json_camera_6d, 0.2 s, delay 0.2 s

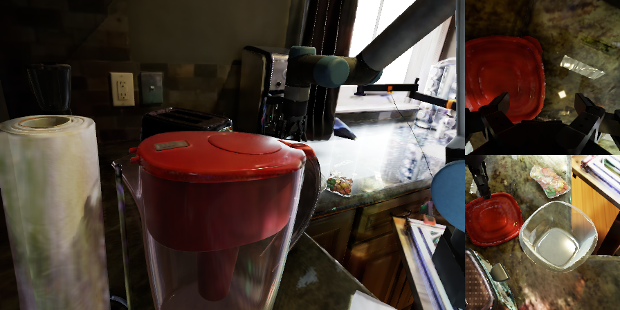R 184 -28 908, -6 93 37, 70 -23 68, 85. Camera 370, 6 -93 -37
{"arm": {"position": [0.184, -0.028, 0.908], "rotation": [-0.714, -0.295, 0.635, 0.698, -0.226, 0.680], "gripper": 0.085}}

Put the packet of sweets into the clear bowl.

{"arm": {"position": [0.235, -0.022, 0.873], "rotation": [-0.368, -0.360, 0.857, 0.928, -0.086, 0.362], "gripper": 0.085}}
